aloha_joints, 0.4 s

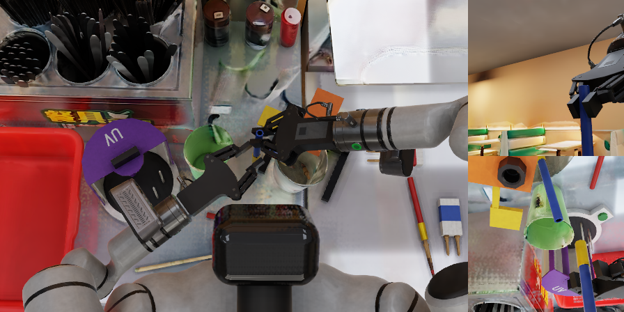R joints 41 47 -119 -123 -63 -34 -32, 276 -3 327, 16 80 -57, -98 20 0, 11. L joints 27 -116 116 93 46 58 -56, 270 9 259, 57 -80 17, -81 -58 -1, 27. Camera -62 38 1220, 33 0 -95, -1 -100 0
[0.469, -2.024, 2.016, 1.614, 0.811, 1.012, -0.983, 0.42, 0.718, 0.827, -2.074, -2.146, -1.098, -0.598, -0.551, 0.17]

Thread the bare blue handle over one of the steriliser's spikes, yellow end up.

[0.425, -2.003, 2.073, 1.618, 0.755, 0.939, -0.944, 0.43, 0.718, 0.827, -2.074, -2.146, -1.098, -0.598, -0.551, 0.00]
